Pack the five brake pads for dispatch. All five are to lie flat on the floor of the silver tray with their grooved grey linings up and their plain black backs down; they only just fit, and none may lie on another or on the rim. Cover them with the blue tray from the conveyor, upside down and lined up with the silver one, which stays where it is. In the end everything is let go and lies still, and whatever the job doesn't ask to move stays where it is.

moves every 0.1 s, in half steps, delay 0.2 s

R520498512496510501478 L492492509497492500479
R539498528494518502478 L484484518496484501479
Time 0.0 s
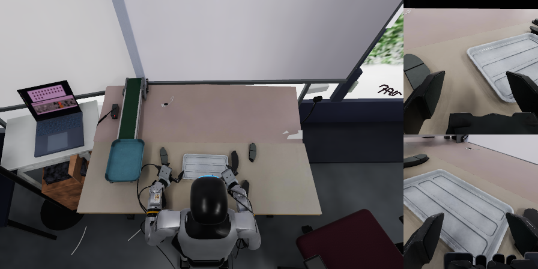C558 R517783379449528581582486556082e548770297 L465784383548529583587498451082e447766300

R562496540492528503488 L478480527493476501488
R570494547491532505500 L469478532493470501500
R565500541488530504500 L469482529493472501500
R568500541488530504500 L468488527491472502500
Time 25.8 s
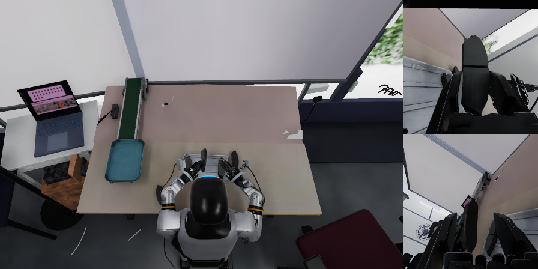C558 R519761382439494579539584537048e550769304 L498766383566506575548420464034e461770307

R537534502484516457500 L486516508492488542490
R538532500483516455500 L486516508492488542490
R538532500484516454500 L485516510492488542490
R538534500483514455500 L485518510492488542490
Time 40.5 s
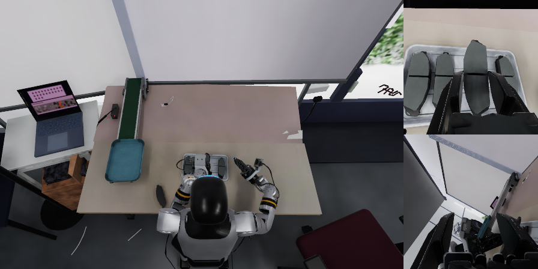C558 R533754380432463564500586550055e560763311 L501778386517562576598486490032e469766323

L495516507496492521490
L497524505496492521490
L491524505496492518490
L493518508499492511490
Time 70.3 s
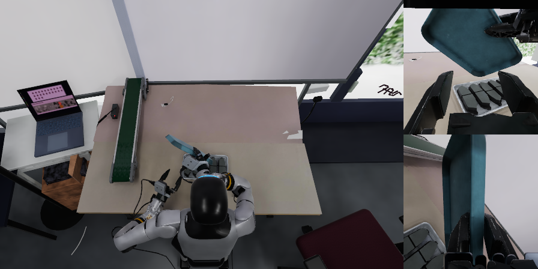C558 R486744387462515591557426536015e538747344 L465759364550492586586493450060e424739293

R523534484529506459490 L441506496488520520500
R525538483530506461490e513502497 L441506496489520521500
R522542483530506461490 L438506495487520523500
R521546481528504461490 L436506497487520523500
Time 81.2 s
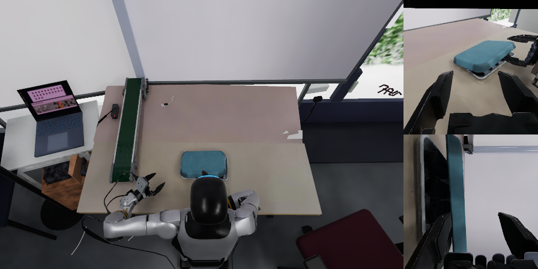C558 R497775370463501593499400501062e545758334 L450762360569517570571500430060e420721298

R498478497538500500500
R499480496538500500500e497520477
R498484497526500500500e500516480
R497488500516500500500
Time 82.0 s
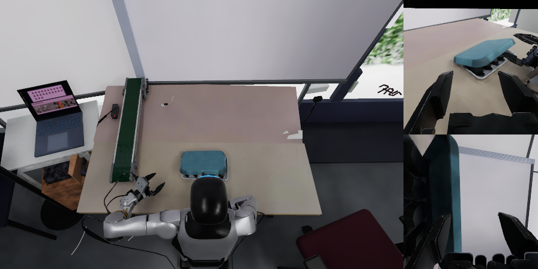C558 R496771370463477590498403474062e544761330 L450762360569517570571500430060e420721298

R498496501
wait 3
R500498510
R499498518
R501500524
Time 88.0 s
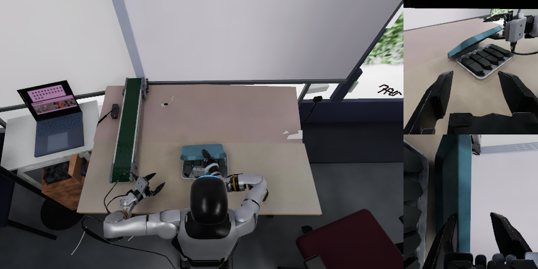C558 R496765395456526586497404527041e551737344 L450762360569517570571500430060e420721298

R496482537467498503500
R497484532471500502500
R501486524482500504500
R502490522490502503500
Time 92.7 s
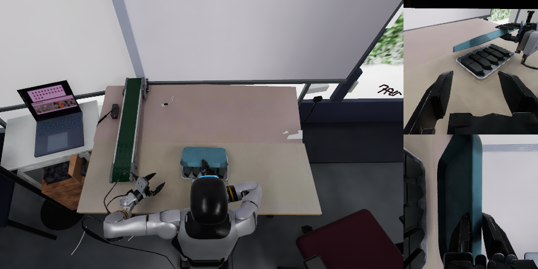C558 R496765382463501593501400502014e548750339 L450762360569517570571500430060e420721298

R499510486507498499490
R499512486507498499490
R498516481506498498490
R498518481506500498490
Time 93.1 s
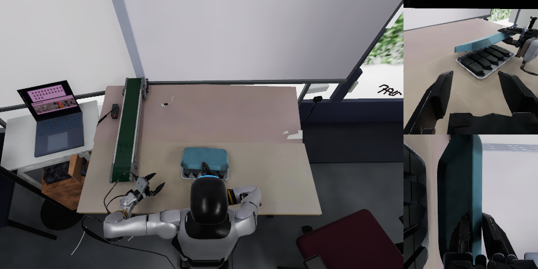C558 R497766380464497593500400497014e547753337 L450762360569517570571500430060e420721298

R498514484
R497510487
R495504491
R495504491
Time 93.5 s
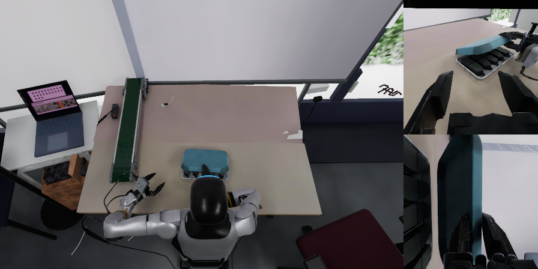C558 R497768379465495593500400495014e546755336 L450762360569517570571500430060e420721298

R495504491
R497504490
R497502492
R498502494
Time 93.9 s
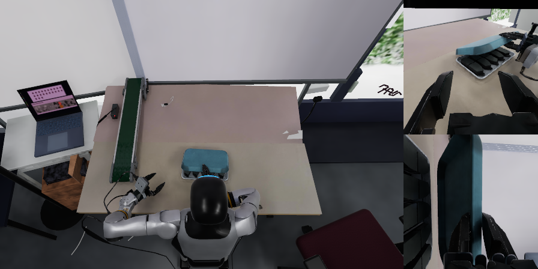C558 R497769378465495593499400494014e546755336 L450762360569517570571500430060e420721298

hold
hold
hold
hold
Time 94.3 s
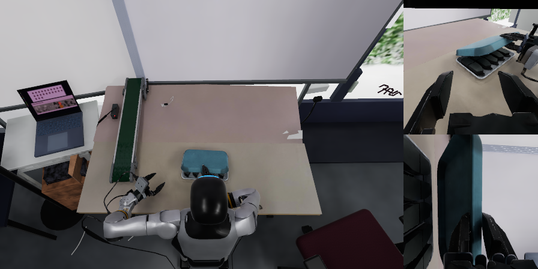C558 R497769378464495593499400494014e546756335 L450762360569517570571500430060e420721298

R502508499
R502516499500498500490
R502522499
R502524499500496500490
R503516500
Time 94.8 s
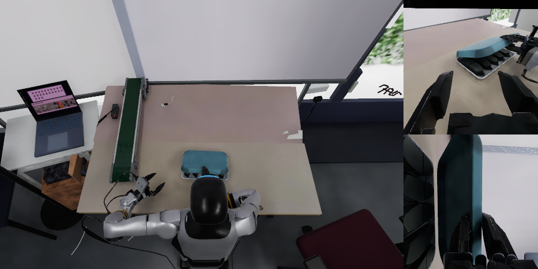C558 R497771377463495593500400494014e547756335 L450762360569517570571500430060e420721298

R500508500
R501512502487500500514
R503518500477500500514
R502526499463500501523
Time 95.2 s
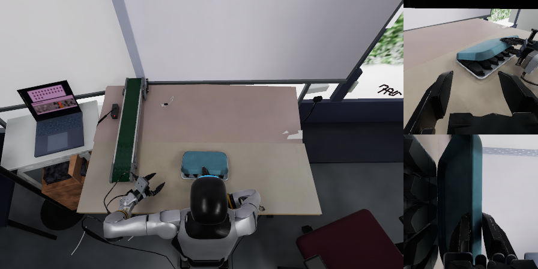C558 R497772377462494592500400494015e547756335 L450762360569517570571500430060e420721298

R500528500456500502514
R500530500453500501519
R500530497453500501513
R500526497460500501519
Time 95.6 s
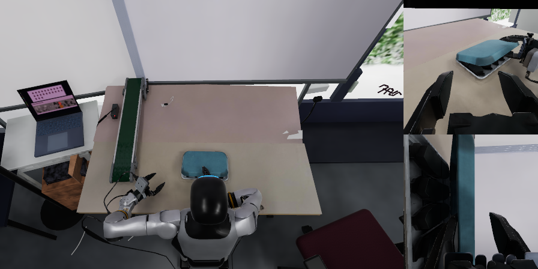C558 R497776377461514591502401516044e549754336 L450762360569517570571500430060e420721298

R500522497466500502513
R500520490477500500507
R498520481486500501500
R499518476493502501500
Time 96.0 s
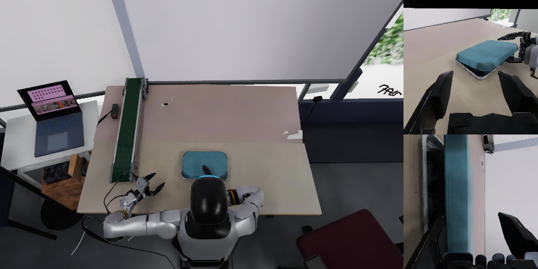C558 R497779376461531587502406534062e550753337 L450762360569517570571500430060e420721298

R500518474
R500514474497500500500
R499512473
R499510476499492498500
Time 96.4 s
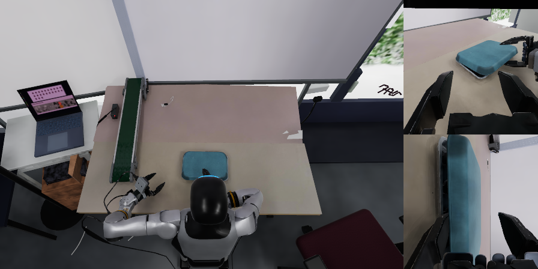C558 R497782372461532586503407536062e550755335 L450762360569517570571500430060e420721298

R498510478499490498500
R497508480497488500500
R495508481497488500500
R495508481497488500500
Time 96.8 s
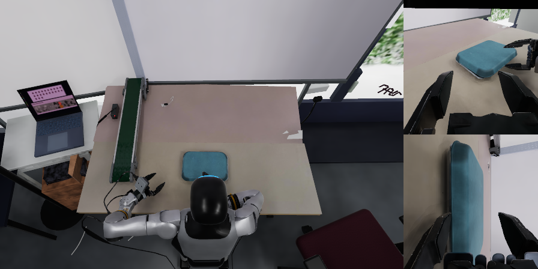C558 R497783368458532585501407536062e550755334 L450762360569517570571500430060e420721298

R496510482497488500500
R499508486496492498500
R499506493
R499506496
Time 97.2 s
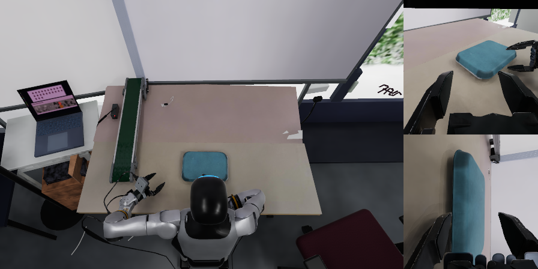C558 R496783366453532582499407535062e552754334 L450762360569517570571500430060e420721298

R500508497
R511502491496498498500
R522498486496494498500
R517496486497494500500
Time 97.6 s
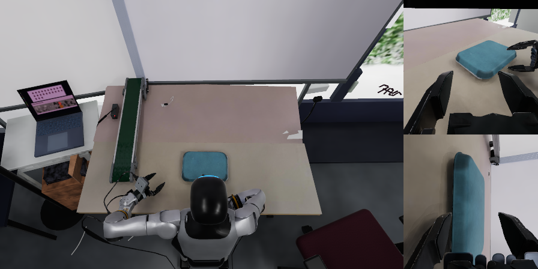C558 R496783366452532582498407536062e553753334 L450762360569517570571500430060e420721298

R512494486498494501500
R512496486498494501500
R516494488
R513496487497494500500
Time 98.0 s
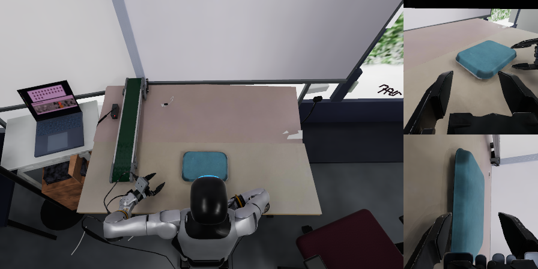C558 R500782364450532580497407536062e556751334 L450762360569517570571500430060e420721298

R511496489497494500500
R513496490
R511498489
R510500490496496501500
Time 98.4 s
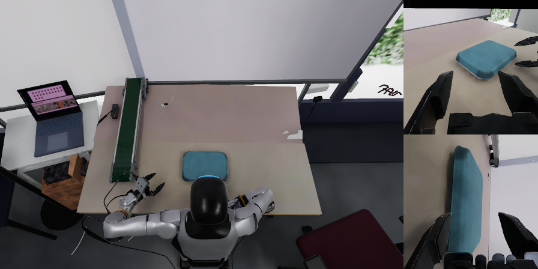C558 R502780363448532579496407535062e559748334 L450762360569517570571500430060e420721298

R505502493
R502502496
R501506494
R502506496
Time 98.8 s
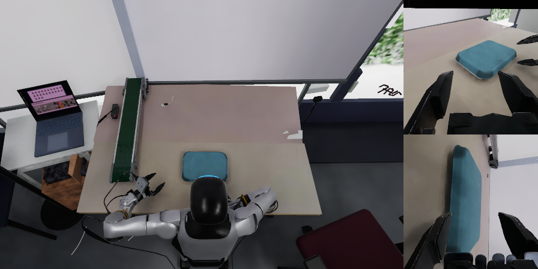C558 R504779362447532578496407536062e561746334 L450762360569517570571500430060e420721298

R502506496
R500506497
R500506497
R502504499
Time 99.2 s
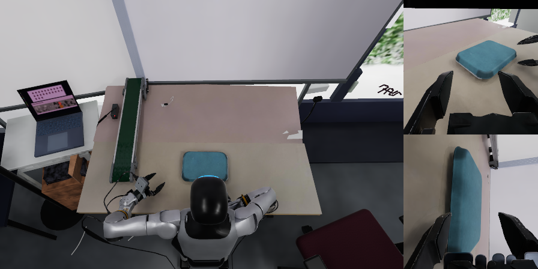C558 R503779362446532578496407536062e561746334 L450762360569517570571500430060e420721298

hold
hold
hold
hold
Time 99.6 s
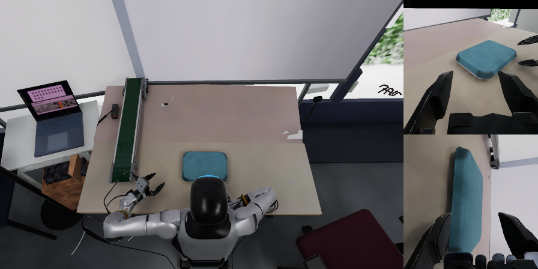C558 R503780362447533578496407537062e561746334 L450762360569517570571500430060e420721298

hold
hold
hold
hold
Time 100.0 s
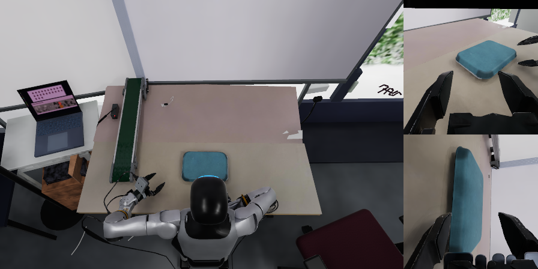C558 R504780362447533578496407537062e561746333 L450762360569517570571500430060e420721298

hold
hold
hold
hold
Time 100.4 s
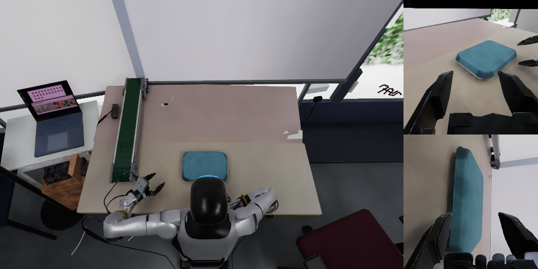C558 R504780362447533578496407537062e561746333 L450762360569517570571500430060e420721298

hold
hold
hold
hold
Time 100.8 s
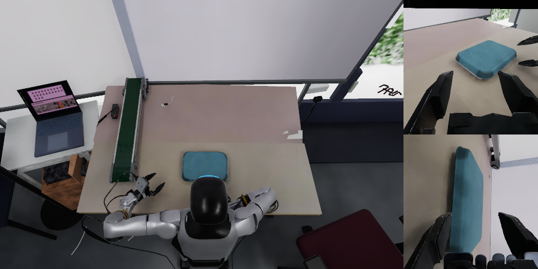C558 R504780362447533578496407537062e561746333 L450762360569517570571500430060e420721298

done
